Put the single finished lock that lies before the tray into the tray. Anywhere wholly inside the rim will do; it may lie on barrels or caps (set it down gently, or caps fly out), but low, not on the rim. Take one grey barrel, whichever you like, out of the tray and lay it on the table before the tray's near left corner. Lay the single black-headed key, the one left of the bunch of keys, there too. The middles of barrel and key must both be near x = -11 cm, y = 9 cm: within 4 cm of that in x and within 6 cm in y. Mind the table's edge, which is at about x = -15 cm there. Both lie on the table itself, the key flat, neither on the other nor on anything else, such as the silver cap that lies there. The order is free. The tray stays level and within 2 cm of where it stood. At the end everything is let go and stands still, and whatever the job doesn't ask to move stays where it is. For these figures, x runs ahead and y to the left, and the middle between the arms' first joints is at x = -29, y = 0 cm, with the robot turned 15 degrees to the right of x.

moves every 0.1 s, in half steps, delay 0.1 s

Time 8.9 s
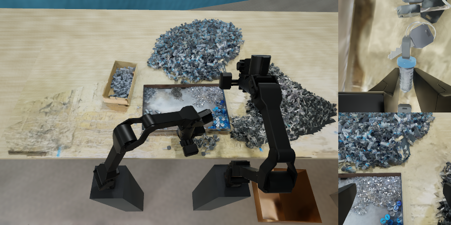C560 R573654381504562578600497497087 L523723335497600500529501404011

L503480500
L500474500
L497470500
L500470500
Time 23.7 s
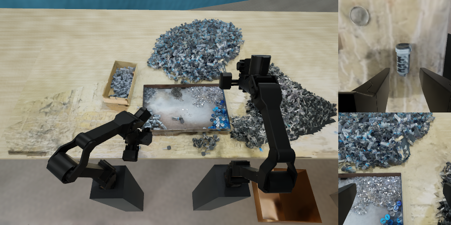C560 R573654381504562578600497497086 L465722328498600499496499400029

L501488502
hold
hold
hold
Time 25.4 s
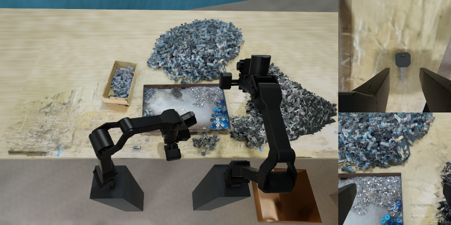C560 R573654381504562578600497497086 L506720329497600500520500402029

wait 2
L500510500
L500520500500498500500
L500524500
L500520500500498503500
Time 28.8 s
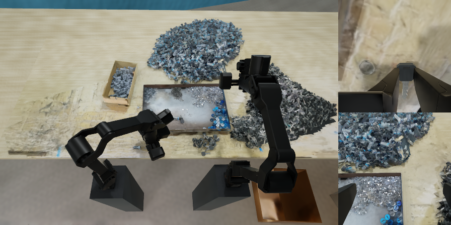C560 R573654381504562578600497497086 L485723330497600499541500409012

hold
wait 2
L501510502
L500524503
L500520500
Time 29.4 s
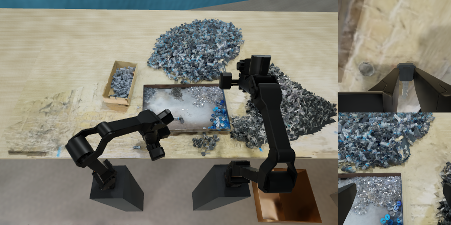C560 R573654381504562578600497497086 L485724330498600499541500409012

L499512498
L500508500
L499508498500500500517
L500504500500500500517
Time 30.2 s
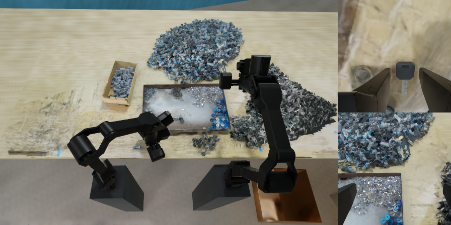C560 R573654381504562578600497497086 L485727330498600499541500409028

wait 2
L501488502
L500476500
L500468500
L499470498
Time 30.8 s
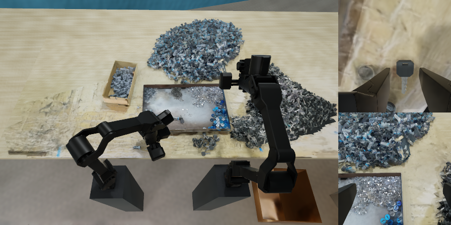C560 R573654381504562578600497497086 L485724330498600499541500409028

L500470500
L501470502
L500470500
L500470500
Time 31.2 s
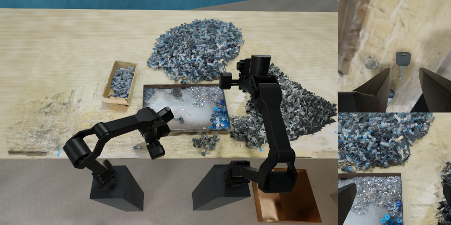C560 R573654381504562578600497497086 L485718330498600499541500409028

L500470500
L500470500
L500470500
L500470500
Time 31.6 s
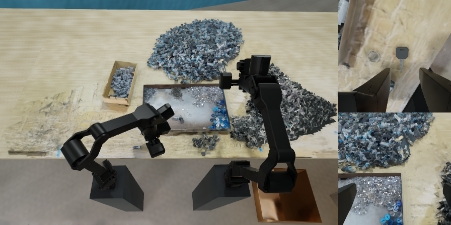C560 R573654381504562578600497497086 L485712330498600499541500409028

L500470500
L500472500
L500482500
L500494500
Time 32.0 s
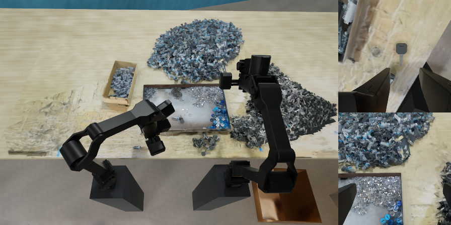C560 R573654381504562578600497497086 L485707330498600499541500409028

hold
hold
hold
hold
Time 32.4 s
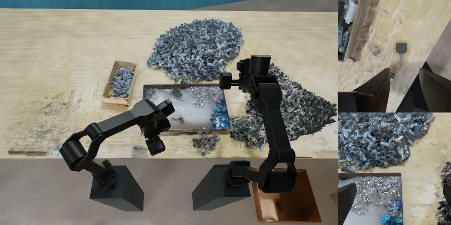C560 R573655381504562578600497497086 L485706330498600499541500409028

hold
hold
hold
hold
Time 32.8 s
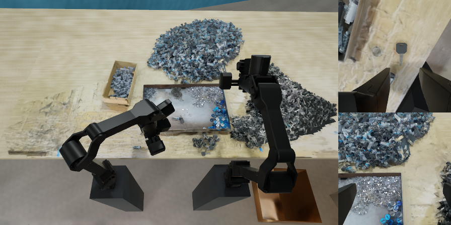C560 R573655381504562578600497497086 L485706330498600499541500409028

hold
hold
hold
hold
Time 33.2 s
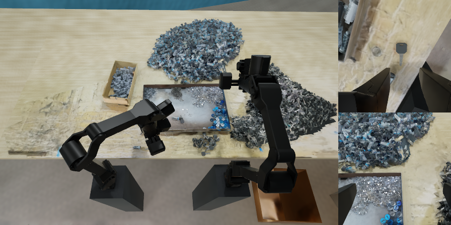C560 R573655381504562578600497497086 L485706330498600499541500409028

done
